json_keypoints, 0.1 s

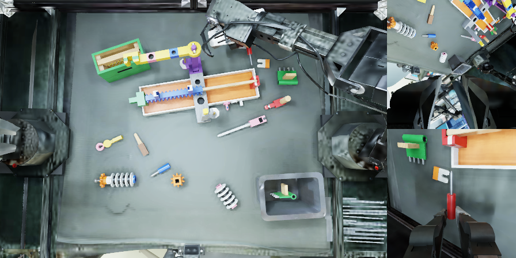R 294 -157 55, 9 -48 -87, -14 86 -49, 12. L 2 300 329, 0 -68 -73, 74 -50 46, 27. Camera -5 -7 717, 7 1 -100, 1 -100 0
{"right": {"points": [282.9, -99.7, 160.1, 296.3, -171.0, 63.1, 291.6, -143.1, 47.4]}, "left": {"points": [1.9, 382.1, 416.6, 19.1, 288.5, 339.8, -15.8, 312.0, 317.9]}}

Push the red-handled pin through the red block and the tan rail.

{"right": {"points": [270.5, -101.7, 152.4, 282.7, -168.8, 53.1, 279.7, -151.7, 43.2]}, "left": {"points": [1.9, 382.2, 416.8, 19.3, 288.4, 340.1, -16.0, 312.2, 318.0]}}
